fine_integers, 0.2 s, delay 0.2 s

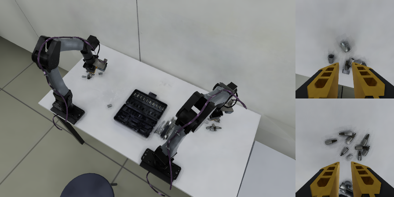R 360 -424 63, 4 -2 -100, -76 -65 -2, 21. L 298 345 45, 10 1 -99, -96 -26 -10, 24. Camera -239 -376 1035, 45 27 -85, 51 -86 0
36000,-42422,6347,28479,-13185,739,2089,29823,34477,4550,-24365,18639,-1134,2397

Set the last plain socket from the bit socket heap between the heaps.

35895,-42599,6634,23252,-21816,1444,2048,30045,34505,4948,-24242,18610,-1339,2389
